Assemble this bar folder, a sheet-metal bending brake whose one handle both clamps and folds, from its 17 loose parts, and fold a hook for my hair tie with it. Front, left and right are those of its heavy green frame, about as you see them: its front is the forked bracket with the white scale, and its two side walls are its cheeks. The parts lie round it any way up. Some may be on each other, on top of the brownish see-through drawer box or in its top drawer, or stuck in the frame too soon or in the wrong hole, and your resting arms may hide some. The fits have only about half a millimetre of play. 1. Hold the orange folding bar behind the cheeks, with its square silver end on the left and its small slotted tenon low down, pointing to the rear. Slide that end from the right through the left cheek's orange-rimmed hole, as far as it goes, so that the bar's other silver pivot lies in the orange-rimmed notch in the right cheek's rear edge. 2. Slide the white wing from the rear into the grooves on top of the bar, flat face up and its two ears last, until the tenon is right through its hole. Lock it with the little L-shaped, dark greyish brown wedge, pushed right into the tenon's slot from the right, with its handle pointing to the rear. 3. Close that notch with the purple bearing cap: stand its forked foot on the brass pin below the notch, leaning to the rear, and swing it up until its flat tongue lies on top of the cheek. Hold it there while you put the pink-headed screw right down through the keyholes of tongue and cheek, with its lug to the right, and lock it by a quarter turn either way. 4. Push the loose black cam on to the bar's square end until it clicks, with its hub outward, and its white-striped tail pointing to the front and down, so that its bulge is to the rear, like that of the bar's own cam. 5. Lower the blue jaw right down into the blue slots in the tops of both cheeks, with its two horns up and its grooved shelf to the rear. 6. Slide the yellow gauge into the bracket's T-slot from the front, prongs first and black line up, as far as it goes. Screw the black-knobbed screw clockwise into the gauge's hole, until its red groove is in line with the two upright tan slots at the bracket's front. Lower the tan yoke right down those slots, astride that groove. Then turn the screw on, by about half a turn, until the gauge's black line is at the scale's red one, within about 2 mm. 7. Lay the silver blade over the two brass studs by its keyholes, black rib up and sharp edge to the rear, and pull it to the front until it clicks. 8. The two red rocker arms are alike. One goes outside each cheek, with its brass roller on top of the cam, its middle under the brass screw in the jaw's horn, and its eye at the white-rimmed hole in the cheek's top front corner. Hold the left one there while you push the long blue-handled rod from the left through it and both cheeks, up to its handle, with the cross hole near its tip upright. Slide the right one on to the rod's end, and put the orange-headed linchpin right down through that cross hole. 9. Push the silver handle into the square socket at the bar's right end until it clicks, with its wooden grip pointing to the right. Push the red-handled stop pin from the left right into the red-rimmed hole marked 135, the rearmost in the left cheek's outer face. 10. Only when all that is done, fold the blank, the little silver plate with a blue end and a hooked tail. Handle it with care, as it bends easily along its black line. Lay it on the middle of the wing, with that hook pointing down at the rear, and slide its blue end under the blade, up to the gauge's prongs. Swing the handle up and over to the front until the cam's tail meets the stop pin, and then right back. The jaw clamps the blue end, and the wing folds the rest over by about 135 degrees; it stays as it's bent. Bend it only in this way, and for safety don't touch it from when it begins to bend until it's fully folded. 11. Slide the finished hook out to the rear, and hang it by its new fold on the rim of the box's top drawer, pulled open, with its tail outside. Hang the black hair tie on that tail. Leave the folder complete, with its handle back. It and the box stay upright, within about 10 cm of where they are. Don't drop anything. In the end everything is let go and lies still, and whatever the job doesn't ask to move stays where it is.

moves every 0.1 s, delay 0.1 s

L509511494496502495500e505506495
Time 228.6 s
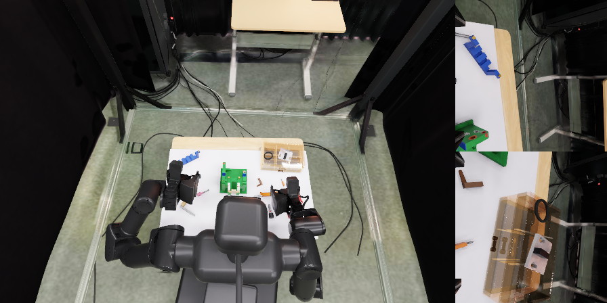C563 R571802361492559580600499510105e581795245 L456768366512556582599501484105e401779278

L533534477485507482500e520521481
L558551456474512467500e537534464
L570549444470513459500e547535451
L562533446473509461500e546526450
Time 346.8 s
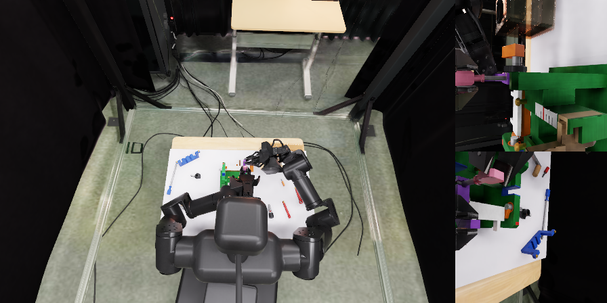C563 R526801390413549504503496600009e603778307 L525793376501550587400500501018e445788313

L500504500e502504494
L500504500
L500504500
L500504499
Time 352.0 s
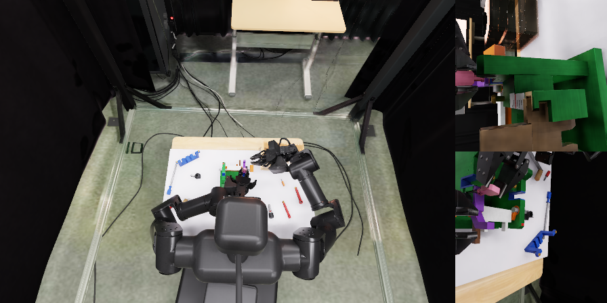C563 R534798389413549504503497600017e607776306 L525800377524549584404500527017e431786311

R500498500 L499500500500520500490
L499500500500520501490
L499500500500520501490
L499500500500520501490
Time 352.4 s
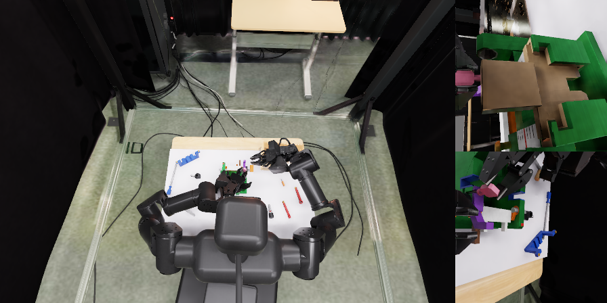C563 R534798389413549504502497600017e607776306 L525800377544549575414500551017e420779313

L499500500500520501490
L499501500500519501490
L499501500500519501490
L499501501500520501490
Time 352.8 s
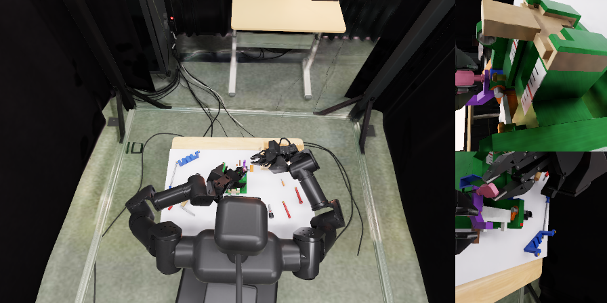C563 R534797389413549504503497600017e607776306 L525800377564549559432500573017e411770315

L499501501500520501490
L499501501500519501490
L499501501500519500490
L499501501500519500490
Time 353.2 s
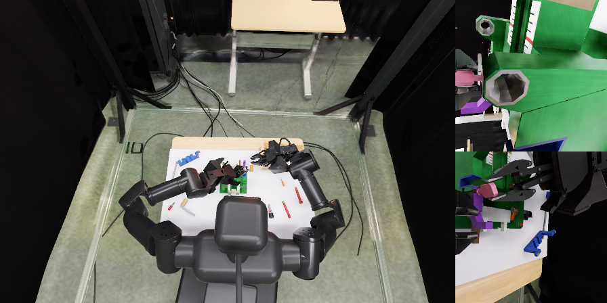C563 R534797389413549504503497600016e607776306 L525800377578550538456499590017e407764317

L499501501500519501490
L499501501500519501490
L500501501500520500490
L500501501500520500490
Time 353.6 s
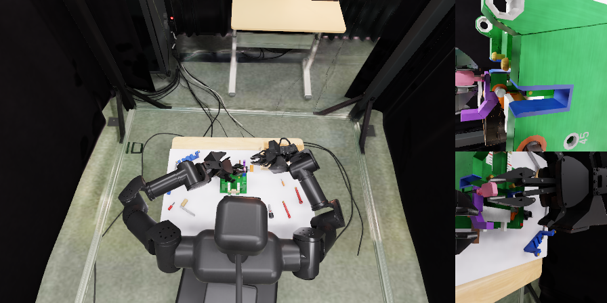C563 R534797389413549504503497600016e607776306 L524800377586550515484499599017e408760321

L500501502500519501490
L500501501500511501490
hold
hold
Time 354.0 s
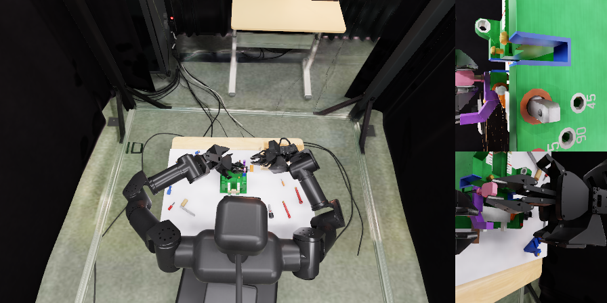C563 R534797389413549504503497600016e607776306 L524800377587550497504499600017e411758325

hold
L500501500500500500514
L500500500500500500509
L500500500500500500507
hold
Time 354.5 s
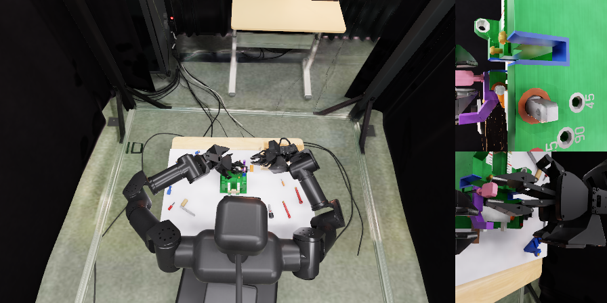C563 R534797389413549504503497600016e607776306 L524801377586550497505499600026e411758325

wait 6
L495497500
L491494500
L488492501
L488491501
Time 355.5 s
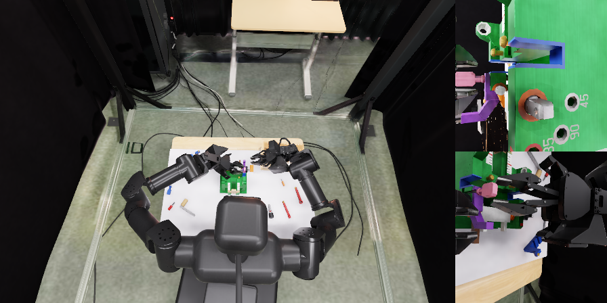C563 R534797389413549504503497600016e607776306 L522799377586550496505499600026e409756324

L485482501
L483472501
L482466502
L482467501
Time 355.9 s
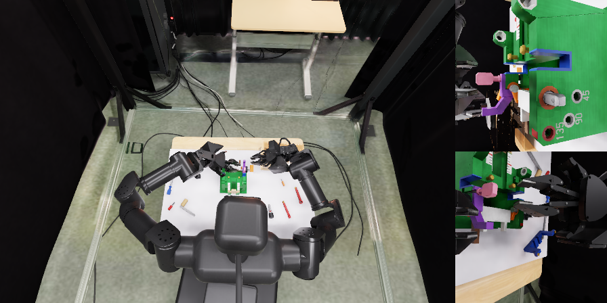C563 R534797389413549504503497600016e607776306 L515790377586550496505499600026e404753322

L489480501
L496492501
L500500499
hold
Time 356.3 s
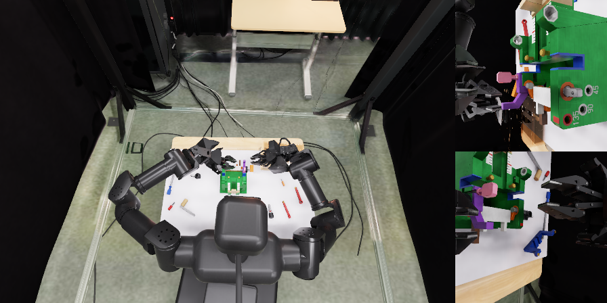C563 R534797389413549504503497600016e607776306 L512785378587550497505498600026e402749321

L498503501499499501500e500499500
L491513504497496506500e499496501
L480525508495491512500e497491501
L468534510494488517500e496487501
L457540509494486521500e495484501
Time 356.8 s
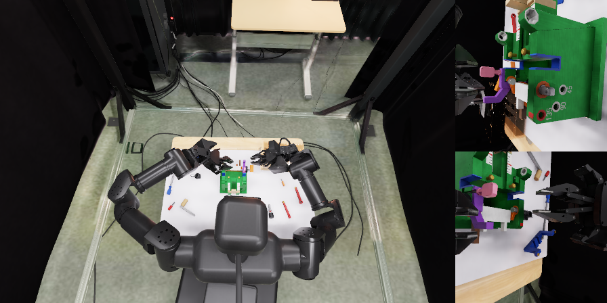C563 R534797389413549504503497600016e607776306 L507792380580560501496503600026e401747321

L446542506493485525500e495482501
L436541502493485526500e495481500
L432534499495485526500e494482499
L430528495495487526500e495484498
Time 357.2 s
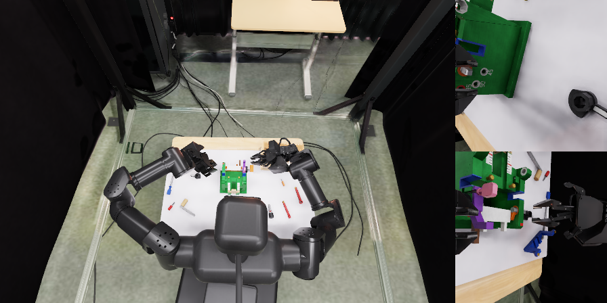C563 R534797389413549504503497600016e607776306 L480811383549587511469505595026e399740322

L438519492496490522500e496486499
L450512493497492517500e496489498
L469506494498495510500e498494499
L488501497499498504500e499497499
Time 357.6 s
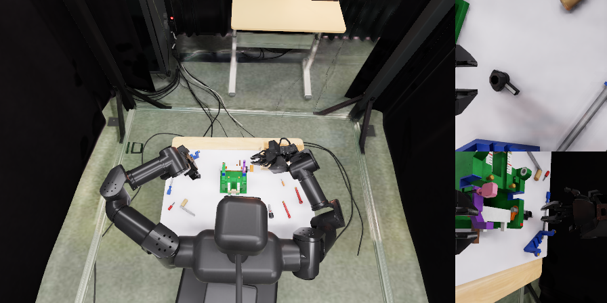C563 R534797389413549504503497600016e607776306 L460817380525596511457500590026e398735321

L497500499
hold
hold
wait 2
L501506500500500500514
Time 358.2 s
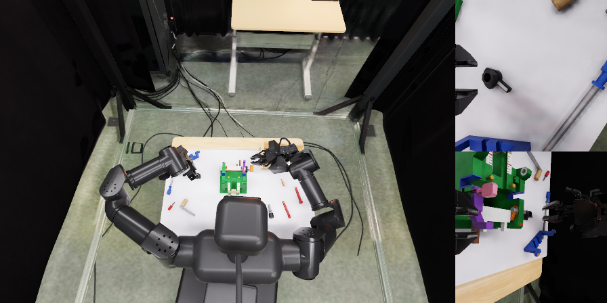C563 R534797389413549504503497600016e607776306 L459817380524597511457500590026e398735321

L503512501500500500514
L504516501500500500510
L503515501
L503515501
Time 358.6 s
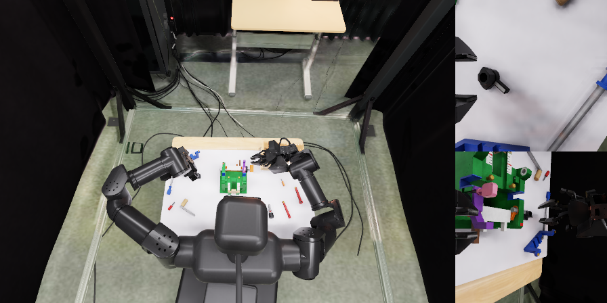C563 R534797389413549504503497600016e607776306 L460821380524597511457500590039e399737322

L503515501
L503516501
L502510500
L502509500
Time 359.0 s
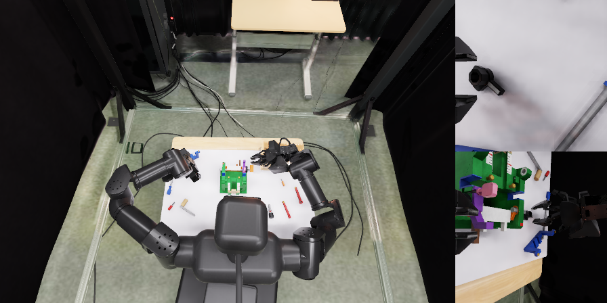C563 R534797389413549504503497600016e607776306 L461826381524597511457500590039e400739323

L503510501
L502510500
L501507500
L501504501
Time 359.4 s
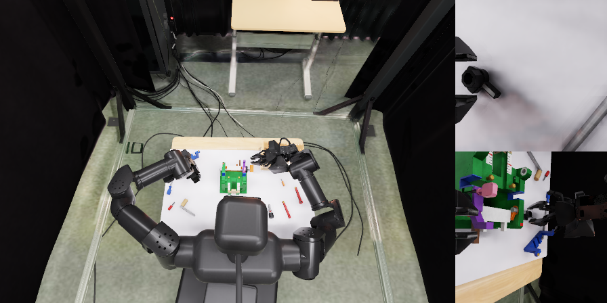C563 R534797389413549504503497600016e607776306 L462829381524597511457500590039e401741324

L501503500
L500502500500501500461
L500501500500501500461
L500500500500500500473
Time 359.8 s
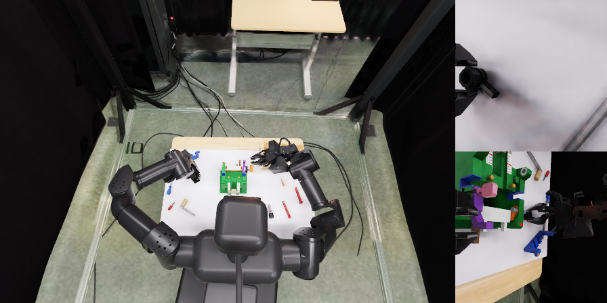C563 R534797389413549504503497600016e607776306 L462830381523597511457500590024e401741324

L501500500501500500481
L501500500501500500481
L501500499500500499481
L500494499
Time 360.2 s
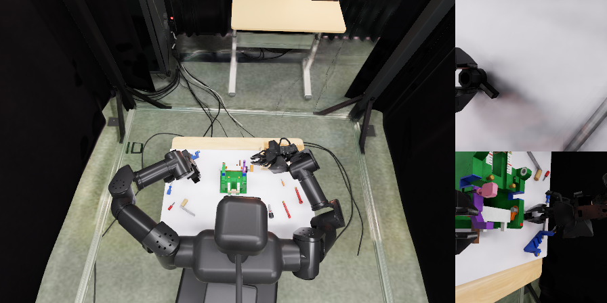C563 R534797389413549504503497600016e607776306 L462830381523597512457499590021e401741324

L500489500
L501485501
L500485501
L507478501
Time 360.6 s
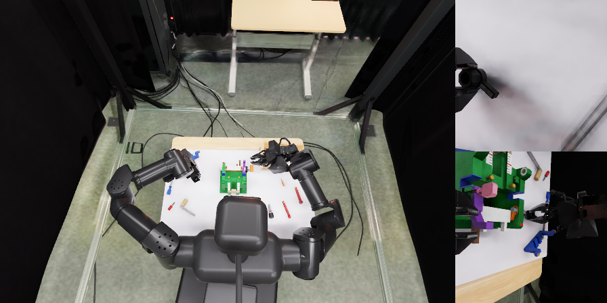C563 R534797389413549504503497600016e607776306 L462826381524596511457500590021e401739324

L515471502
L521466505
L520466504
L511479503
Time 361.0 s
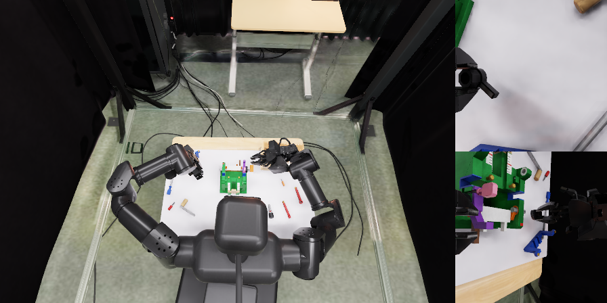C563 R534797389413549504503497600016e607776306 L467816381524597511457500590021e402736326

L504492502
hold
hold
L503502496497498497490e500502500
L511506487488494489490e499509497
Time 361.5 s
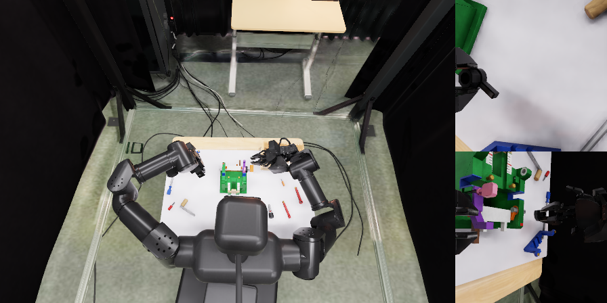C563 R534797389413549504503497600016e607776306 L470812381525596511457501590021e404736327

L522507479478489478490e498517494
L529500478472483469490e496523490
L531487487470478462490e494526487
L525474503472475458490e494527484
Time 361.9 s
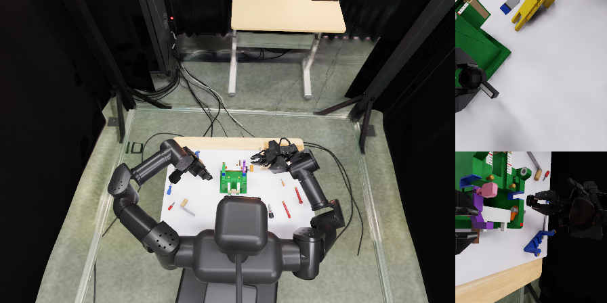C563 R534797389413549504503497600016e607776306 L481812372557581487451546574021e403742324

L511466521476473458490e494525483
L496465532481474462490e495521484
L485472534487478471490e496516487
L485484524493485483490e497510491
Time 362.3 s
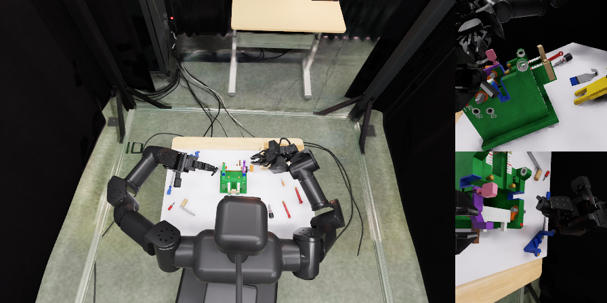C563 R534797389413549504503497600016e607776306 L485798379594533494471588537021e400751319

L492494511498493493490e498505495
L497498503
hold
hold
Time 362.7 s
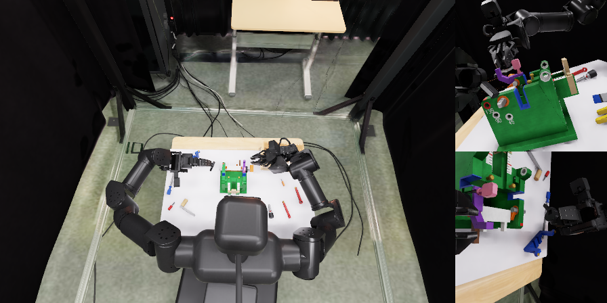C563 R534797389413549504503497600016e607776306 L482795384597523502478592531021e400753316

hold
L501504500498498498490e501504499
L506514499491494491490e504515495
L509526498484488485490e507526490
L507537497480484483490e509532485
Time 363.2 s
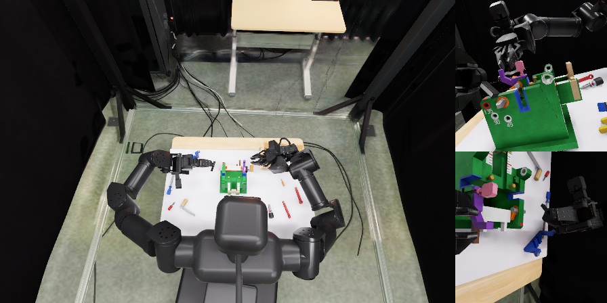C563 R534797389413549504503497600016e607776306 L484798384599514507485596522021e401757315

L500539498480484486490e508529483
L498530498486489491490e506520488
L498513500494495496490e503509494
hold
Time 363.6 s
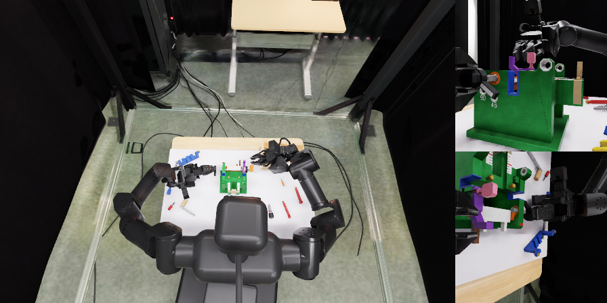C563 R534797389413549504503497600016e607776306 L484810383597501523499600499020e403766310

L501498501
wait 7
L501500500
L502500500
L503500500
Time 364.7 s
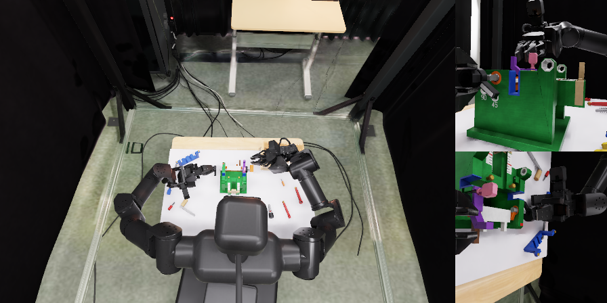C563 R534797389413549504503497600016e607776306 L484810383597501524500600498020e403767310

L503500500
L503500500
L503500500
L503500500
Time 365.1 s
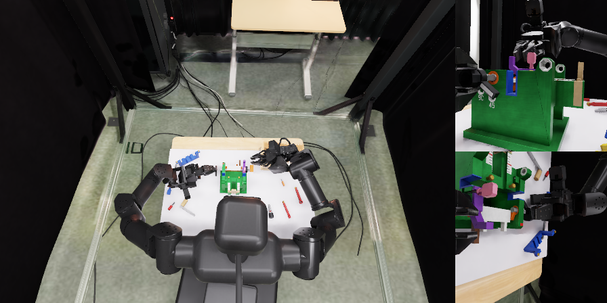C563 R534797389413549504503497600016e607776306 L486810383597501523500600498020e404767310

L503499501
L503499501
L502500501
L501500500
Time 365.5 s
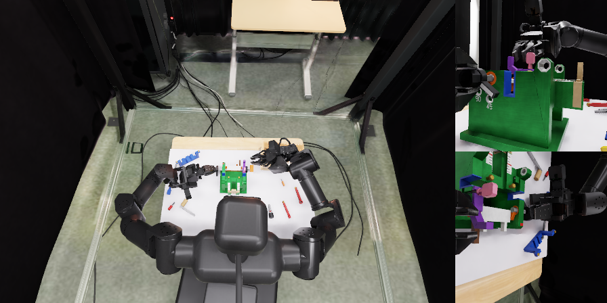C563 R534797389413549504503497600016e607776306 L487810383597501523500600498020e404767310

L501500501
L501500501
L501500501
L502500501
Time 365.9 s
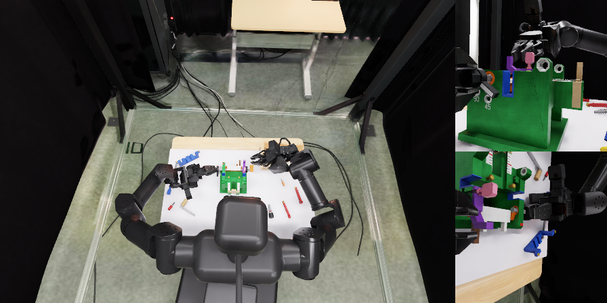C563 R534797389413549504503497600016e607776306 L488810383597501523500600498020e404768310

L502500501
hold
L502500501
L503500501
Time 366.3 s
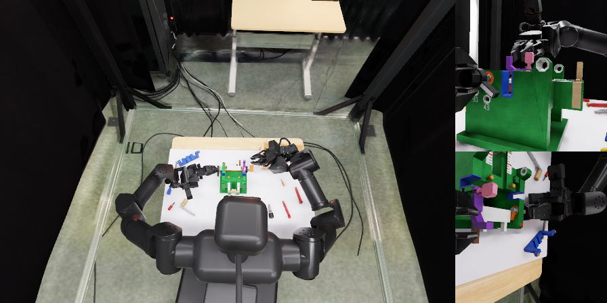C563 R534797389413549504503497600016e607776306 L488810383597501523500600498020e404768310

L503500501
L502500501
L503500501
L503500500
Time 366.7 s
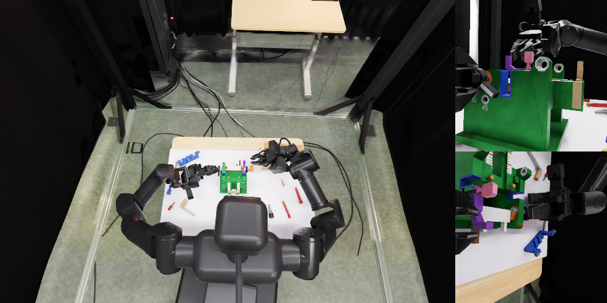C563 R534797389413549504503497600016e607776306 L489810383597501523500600498020e404768310

L503500500
L503500500
L504500500
L504500501
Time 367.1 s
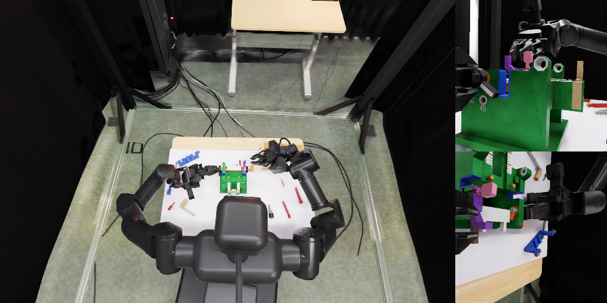C563 R534797389413549504503497600016e607776306 L491810383597501524500600498020e405768310

L503500501
L503500500
L503500500
L503500500
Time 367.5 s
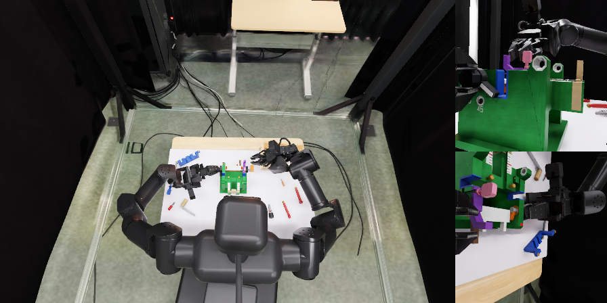C563 R534797389413549504503497600016e607776306 L492810383597501524500600498021e405769310

L503500501
L504500501
L504500500
L505500500
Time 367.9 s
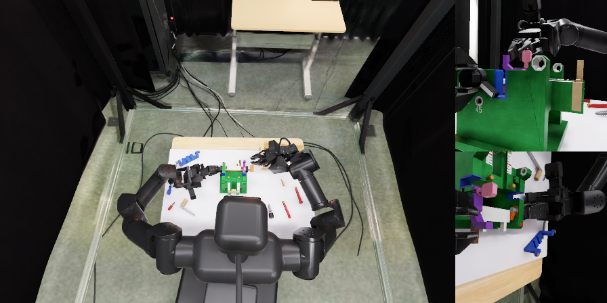C563 R534797389413549504503497600016e607776306 L492810383597501524500600498021e405769310

L504499500
L504499500
L504499499
L504499499
L504499499
L504499499
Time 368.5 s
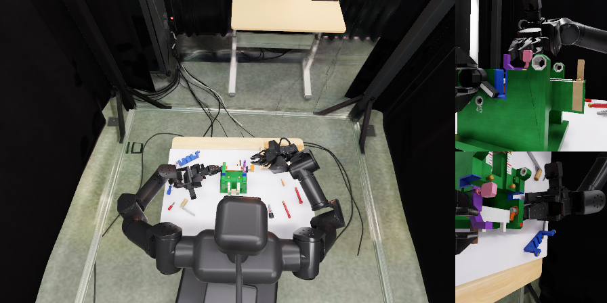C563 R534797389413549504503497600016e607776306 L493810383597501524499600498021e405769310

L504499499
L504499499
L504499499500501500514
L504499499500501500513
L503499499500501500511
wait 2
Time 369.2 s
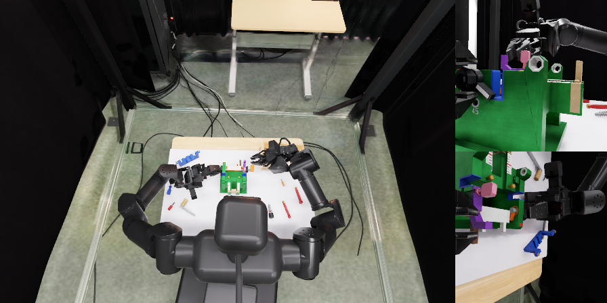C563 R534797389413549504503497600016e607776306 L494810383597501523500600498032e406769310

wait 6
L494501499
L488501498
L490501499
L490500498
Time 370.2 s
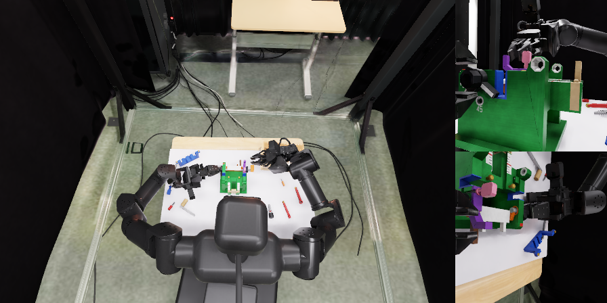C563 R534797389413549504503497600016e607776306 L491810382597501523499600498032e405768310

L489500497500499500500
L491501498
L497487499
L500473501
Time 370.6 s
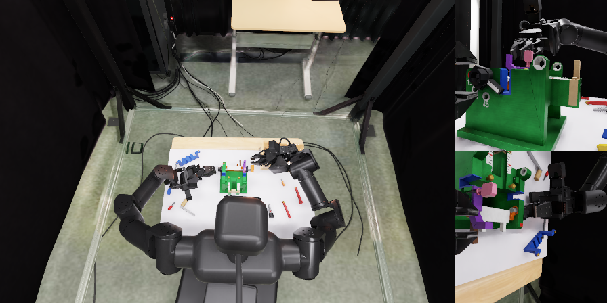C563 R534797389413549504503497600016e607776306 L487810382597502524499600497032e402767308

L500467501
L501467500
L501479500
L501492501
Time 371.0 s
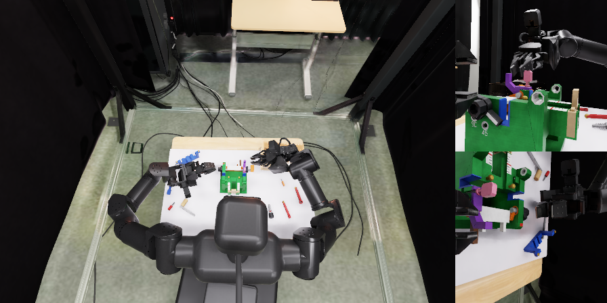C563 R534797389413549504503497600016e607776306 L487798382597501524499600497032e398763306

hold
hold
L499499504500499500500e500501500
L496496513500495500500e499500498
L490492526500489500500e497500496
